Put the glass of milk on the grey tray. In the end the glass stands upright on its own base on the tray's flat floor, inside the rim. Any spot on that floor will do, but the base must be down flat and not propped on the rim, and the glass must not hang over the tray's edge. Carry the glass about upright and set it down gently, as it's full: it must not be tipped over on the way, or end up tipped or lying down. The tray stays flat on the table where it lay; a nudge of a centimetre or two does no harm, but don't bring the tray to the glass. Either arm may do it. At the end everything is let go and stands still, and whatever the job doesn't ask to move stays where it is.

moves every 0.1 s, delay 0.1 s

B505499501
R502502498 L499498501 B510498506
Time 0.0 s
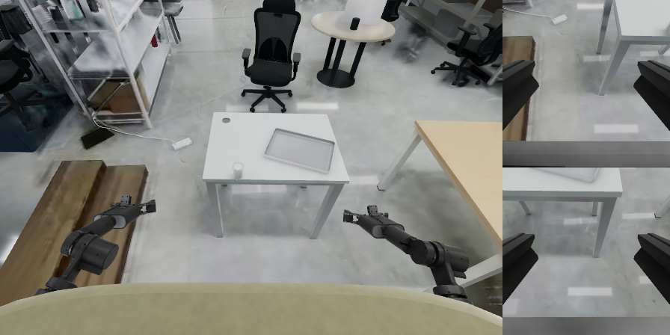C548 R603697373500568573600499500080e606639239 L401692377502565576600497500078e393639241 E500547

R502502498 L499498501 B514497509
R501501498 L499499501 B517496509
L498498501 B518496511
L499498501 B518496511
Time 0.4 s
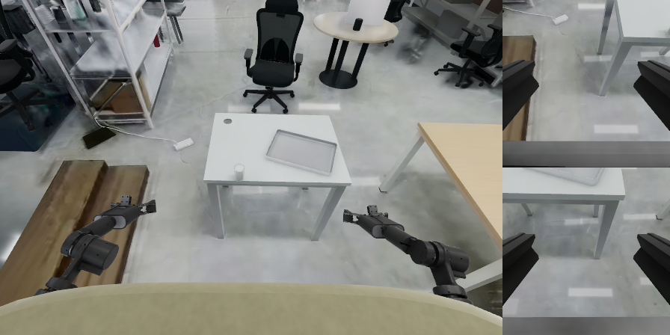C548 R603697373500568573600499500079e606639239 L401692377502565576600497500078e393639241 E500547

B518496511
B518496512
B518496512
B518496512
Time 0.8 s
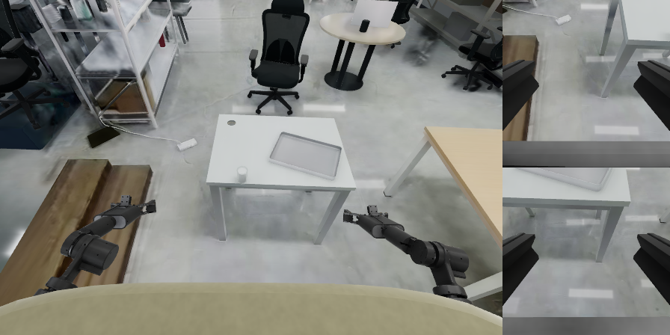C548 R603697373500568573600499500079e606639239 L401692377502565576600497500078e393639241 E500547

B518496511
B518496511
B518496512
B518496511
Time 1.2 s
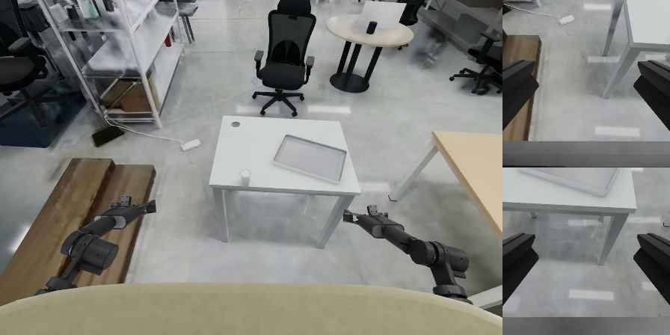C548 R603697373500568573600499500079e606639239 L401693377502565576600497500078e393639241 E500547

B518496511
B518496512
B518495512
B518495512
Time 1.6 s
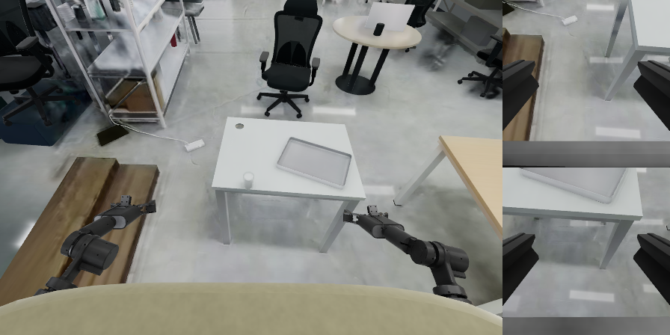C548 R603697373500568573600499501079e606639239 L401693377502565576600497500078e393639241 E500547

B518495511
B518496511
B518496511
B518496512
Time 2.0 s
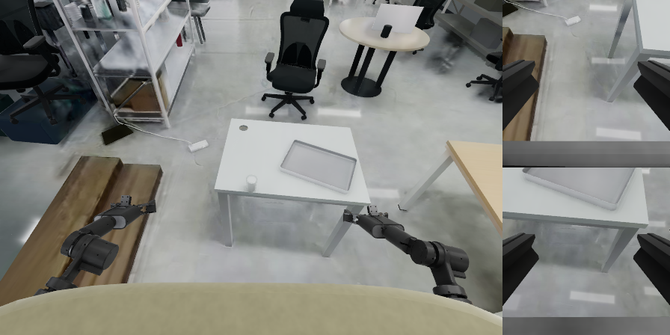C548 R603697373500568573600499501079e606639239 L401693377502565576600497500078e393639241 E500547

B518496512
B519496512
B519496512
B518496511
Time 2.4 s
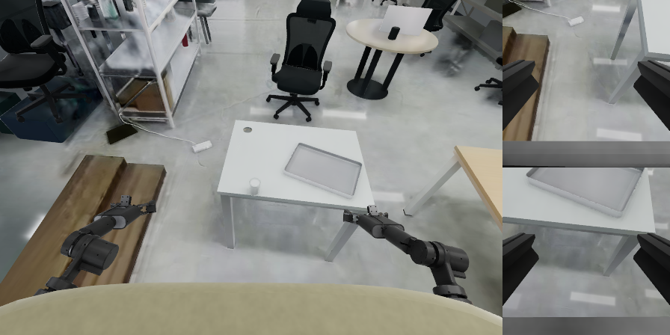C548 R603697373500568573600499501079e606639238 L401693377502565576600497500078e393639241 E500547

B518496511
B518496511
B518496512
B518496512
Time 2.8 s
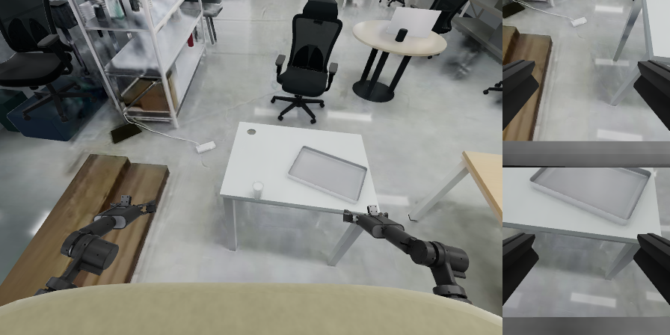C548 R603697373500568573600499501079e606639239 L401693377502565576600497500078e393639241 E500547

B518496512
B518495512
B518495512
B518495512
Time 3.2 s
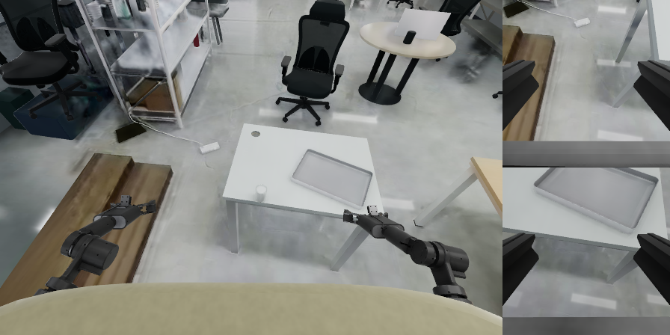C548 R603697373500568573600499501079e606639239 L401693377502565576600497500078e393639241 E500547

B518496511
B518496511
B518496511
B518496512
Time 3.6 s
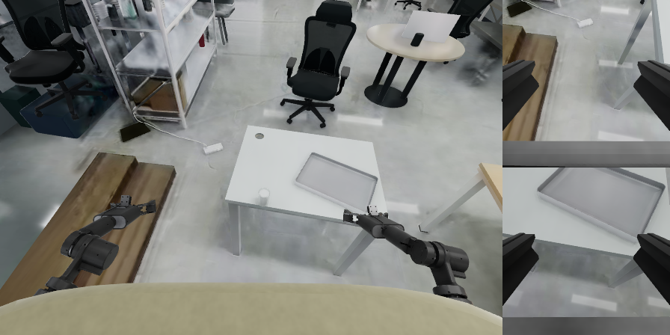C548 R603697373500568573600499501079e606639239 L401693377502565576600497500078e393639241 E500547

B518496512
B518496512
B518496512
B518496511
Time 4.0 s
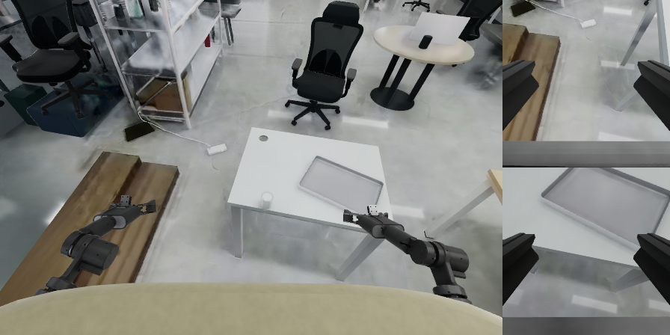C548 R603697373500568573600499501079e606639239 L401693377502565576600497500078e393639241 E500547

B518496511
B518497511
B518497511
B518497512
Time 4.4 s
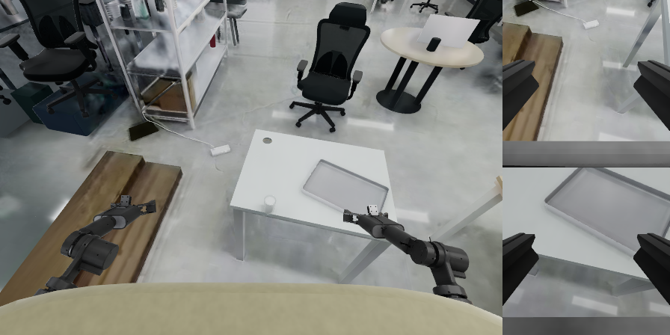C548 R603697373500568573600499501079e606639239 L401693377502565576600497500078e393639241 E500547

B518497512
B518497512
B519497512
B519497511
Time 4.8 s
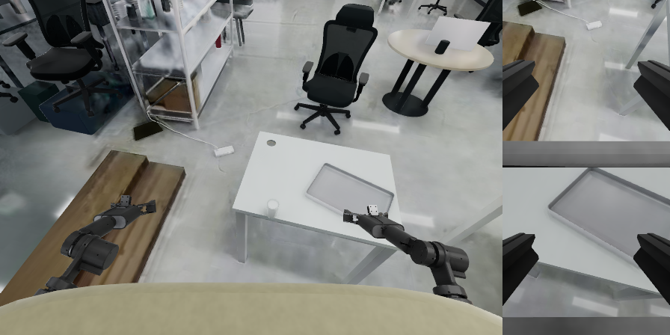C548 R603697373500568573600499501079e606639239 L401693377502565576600497500078e393639241 E500547

B519498511
B519498512
B518498512
B518497512
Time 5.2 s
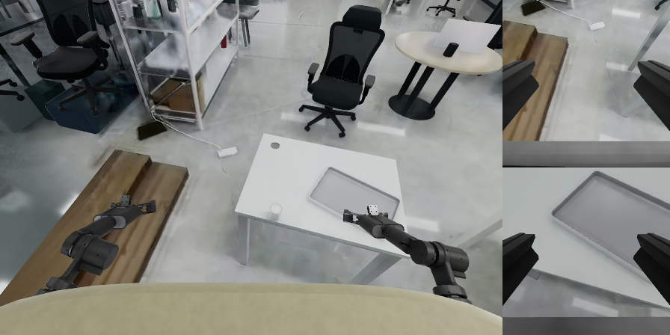C548 R603697373500568573600499501079e606639239 L401693377502565576600497500078e393639241 E500547

B518497512
B518497511
B519497511
B519498511
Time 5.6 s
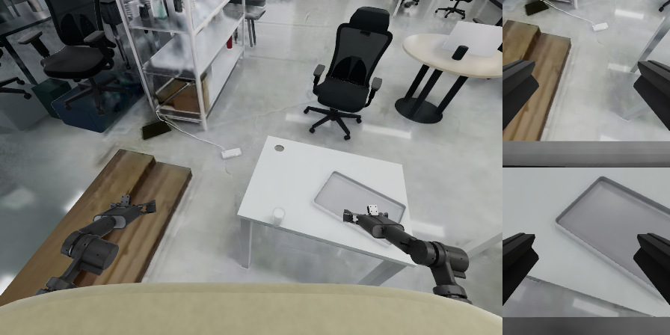C548 R603697373500568573600499501079e606639239 L401693377502565576600497500078e393639241 E500547

B519498512
B519498512
B518497512
B518497512
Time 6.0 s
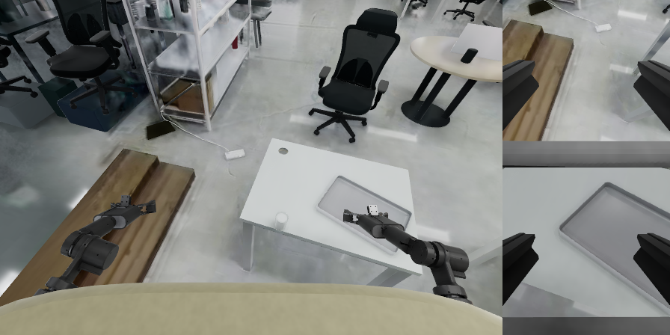C548 R603697373500568573600499501079e606639239 L401693377502565576600497500078e393639241 E500547

B518497512
B518497511
B519498511
B519498512
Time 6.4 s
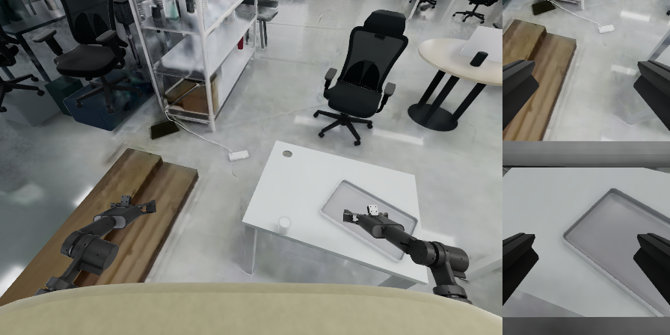C548 R603697373500568573600499501079e606639239 L401693377502565576600497500078e393639241 E500547

B519498512
B518497512
B518497511
B518497511
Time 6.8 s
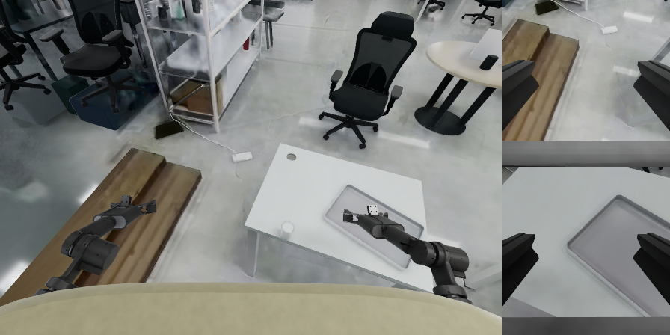C548 R603697373500568573600499501079e606639239 L401693377502565576600497500078e393639241 E500547

B518497511
B519497511
B519497512
B519498512
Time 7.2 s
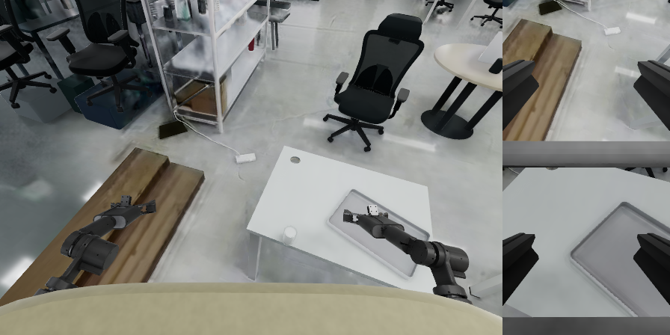C548 R603697373500568573600499501079e606639239 L401693377502565576600497500078e393639241 E500547

B519498512
B518498512
B518497512
B513498508
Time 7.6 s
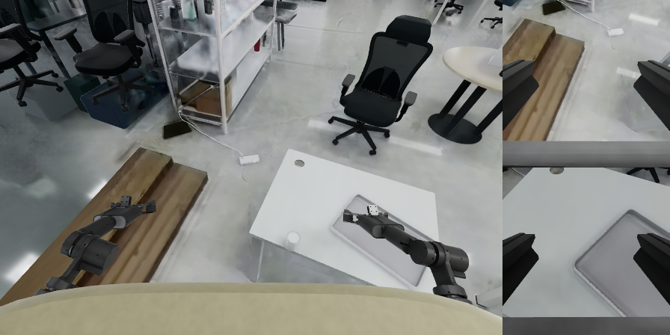C548 R603697373500568573600499501079e606639238 L401693377502565576600497500078e393639241 E500547

B509499505
hold
hold
hold
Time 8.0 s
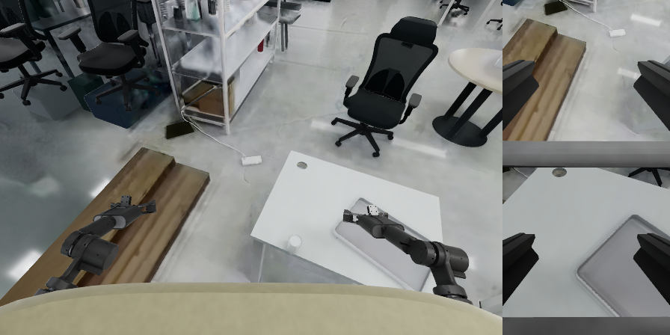C548 R603697373500568573600499501079e605639238 L401693377502565576600497500078e393639241 E500547

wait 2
R490509497500498500500e498500498
R462531487499494500500e492500492
R430553472497488500500e485500486
R409561458497484500500e482499482
